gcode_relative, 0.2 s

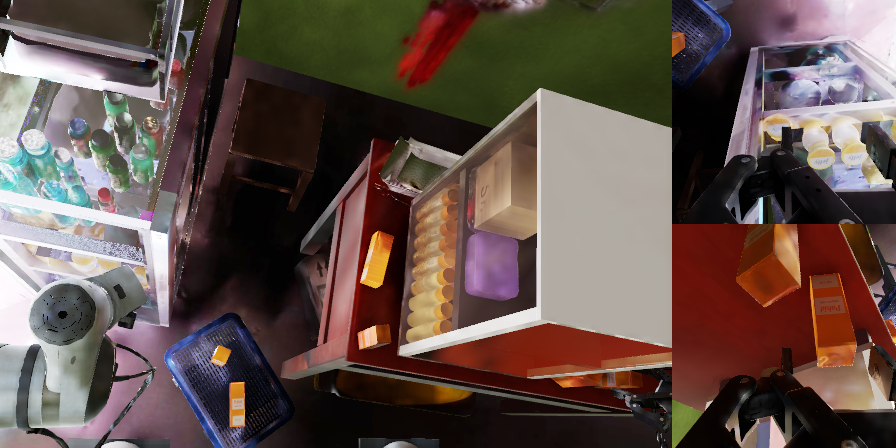R 196 -579 887, 32 38 -87, -77 64 0, 58. L 293 359 732, 18 5 -98, 17 98 8, 57. Camera 129 216 1751, 33 -26 -91, 1 -96 27

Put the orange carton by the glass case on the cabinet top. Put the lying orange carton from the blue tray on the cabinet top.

T1 G91 G1 X-7.8 Y4.7 Z-1.4 A0.5 B-0.1 C2.8 S57.2
T2 G91 G1 X-7.1 Y-22.0 Z-15.5 A1.0 B3.2 C-0.1 S56.6
